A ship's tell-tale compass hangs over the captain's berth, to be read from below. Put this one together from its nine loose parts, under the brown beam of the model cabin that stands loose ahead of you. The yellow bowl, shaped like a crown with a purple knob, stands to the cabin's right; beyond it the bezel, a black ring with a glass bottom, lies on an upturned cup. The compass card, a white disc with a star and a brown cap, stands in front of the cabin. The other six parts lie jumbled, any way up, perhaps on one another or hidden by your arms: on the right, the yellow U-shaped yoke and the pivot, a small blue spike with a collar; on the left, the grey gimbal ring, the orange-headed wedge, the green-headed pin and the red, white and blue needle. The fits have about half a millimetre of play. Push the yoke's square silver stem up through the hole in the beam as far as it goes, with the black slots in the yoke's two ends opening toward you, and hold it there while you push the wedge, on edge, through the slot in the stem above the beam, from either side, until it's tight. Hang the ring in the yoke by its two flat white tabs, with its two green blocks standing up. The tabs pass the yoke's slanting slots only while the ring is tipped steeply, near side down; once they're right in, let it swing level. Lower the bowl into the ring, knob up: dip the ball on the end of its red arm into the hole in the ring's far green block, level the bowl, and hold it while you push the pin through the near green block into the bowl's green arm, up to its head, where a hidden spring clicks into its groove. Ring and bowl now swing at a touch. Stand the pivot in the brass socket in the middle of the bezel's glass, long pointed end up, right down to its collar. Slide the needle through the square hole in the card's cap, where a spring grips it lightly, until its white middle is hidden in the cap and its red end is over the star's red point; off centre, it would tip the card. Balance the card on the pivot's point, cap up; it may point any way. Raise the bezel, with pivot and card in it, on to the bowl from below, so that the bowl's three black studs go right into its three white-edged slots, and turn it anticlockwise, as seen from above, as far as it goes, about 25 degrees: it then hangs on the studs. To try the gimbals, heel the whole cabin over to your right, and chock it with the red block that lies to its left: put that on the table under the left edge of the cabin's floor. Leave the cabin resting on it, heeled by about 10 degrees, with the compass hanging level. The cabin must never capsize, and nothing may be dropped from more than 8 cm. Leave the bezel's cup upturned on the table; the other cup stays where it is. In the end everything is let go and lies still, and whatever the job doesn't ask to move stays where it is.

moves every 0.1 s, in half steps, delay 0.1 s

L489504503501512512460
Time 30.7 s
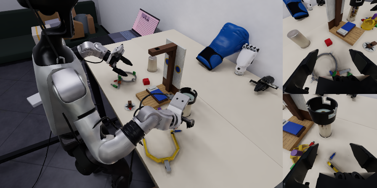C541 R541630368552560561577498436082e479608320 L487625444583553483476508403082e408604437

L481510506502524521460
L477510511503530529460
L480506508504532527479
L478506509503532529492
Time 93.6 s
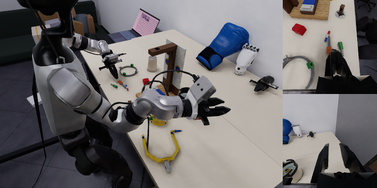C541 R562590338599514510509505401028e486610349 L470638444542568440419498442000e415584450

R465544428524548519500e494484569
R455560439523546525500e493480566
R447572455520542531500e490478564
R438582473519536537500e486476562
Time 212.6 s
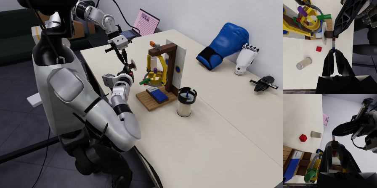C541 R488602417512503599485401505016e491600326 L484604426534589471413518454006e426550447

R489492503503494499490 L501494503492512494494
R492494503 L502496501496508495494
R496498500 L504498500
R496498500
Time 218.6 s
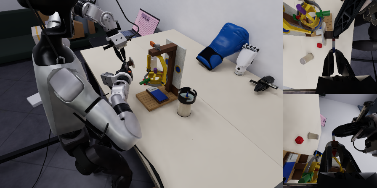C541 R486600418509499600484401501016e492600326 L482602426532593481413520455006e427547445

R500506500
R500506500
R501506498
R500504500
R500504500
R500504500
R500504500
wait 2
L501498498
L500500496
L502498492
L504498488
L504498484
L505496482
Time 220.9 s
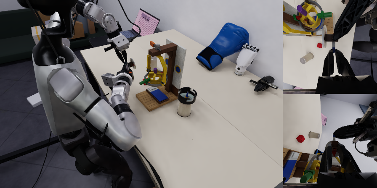C541 R488601418510501599484401502016e492599326 L484602424531594485415521452006e430545444

R495496502
R492496503 L498500495496504500494
R492496503 L495502493492508498494
R495496502 L499500488494508499494
R496496503 L500502487496508500494
R497498501 L503502486
L501502489
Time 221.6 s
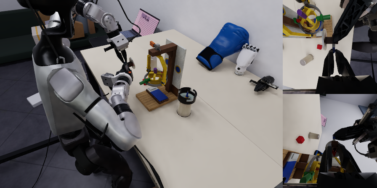C541 R487601418509500600484401502016e491600326 L484602423531593482413520454006e430545444

L504502488
L503502490
L503502490
L501502489
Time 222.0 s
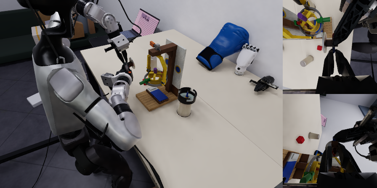C541 R487601418509500600484401502016e491600326 L485602422531593481413520455006e431545444

L500502491
L498502495
hold
hold
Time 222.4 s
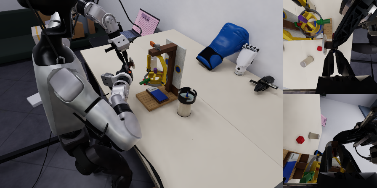C541 R487601418509500600484401502016e492600326 L485601421532593481413520455006e432545443

hold
L498504499
L497504501
L497504501
L497504501
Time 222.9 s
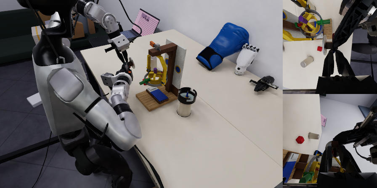C541 R487600418509500600484401501016e492600326 L485601421532593481413520455006e432545443

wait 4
L498502504
L496502507
L496502507
L495504509
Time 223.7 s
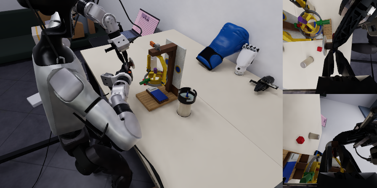C541 R486601418508500600484401502016e492600326 L485601420531593480412520456006e432545443

L495504509
L495504509
L495504509
L495504509
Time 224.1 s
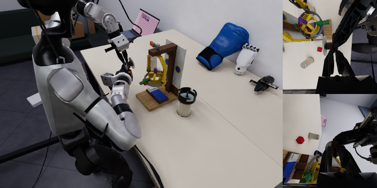C541 R486600418508500600484401501016e492600326 L485601420531593479412520456006e431545444

L495504509
L495504509
L495504509
L496502507
L496502507
L499502506
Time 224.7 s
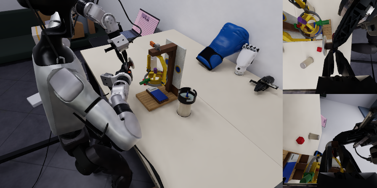C541 R486601418508500600484401502016e492600326 L485601420531593479412520456006e431545444

L499502506
L497502505502494501494
L497502505502490501494
L497502505502492501494
L497500505
L499496497
L499496497
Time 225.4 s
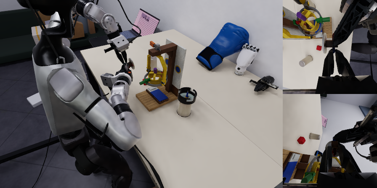C541 R486601418508501600485401503016e492600326 L484602422531593481414520453006e431545444

L499496497
L502498496
L502498496
hold
L502498496500504500494
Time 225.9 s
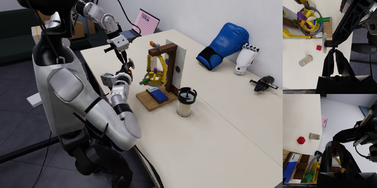C541 R486601418508501600485401502016e492600326 L484602422532593481414520453006e431545444

L502498496
L502498496
hold
hold
hold
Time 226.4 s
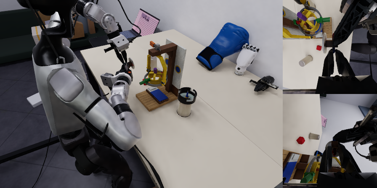C541 R486601418508501600485401502016e492600326 L484602422531593481414519453006e431545444

L502498496
L503496495
L500496496
L500498496
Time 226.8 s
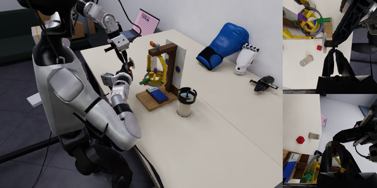C541 R487601418509500600485401502016e492600326 L485602422531593481414520454006e431545444

L500498496
L500498496
R497502501 L500498496
L500498496
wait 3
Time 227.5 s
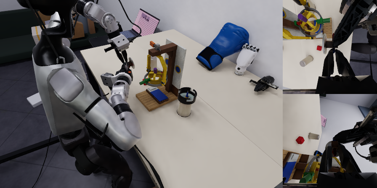C541 R486600418508500600484401501016e492600326 L485601421531593481414520454006e431545444

hold
L499500502
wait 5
L498500504
L498500504
L498500504
L498500504
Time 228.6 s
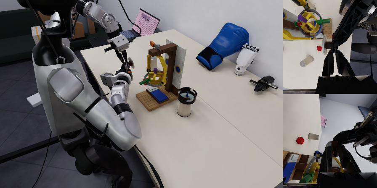C541 R486600418508500600485401501016e492600326 L484601421531593481413520455006e431545444

L498500504
hold
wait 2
L500500504
L498502504
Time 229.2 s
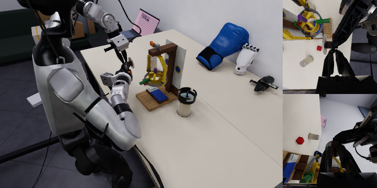C541 R486600418508500600485401501016e492600326 L484601421531593481413520454006e431545444

hold
hold
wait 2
L500500500500500500514
L500500500500500500508
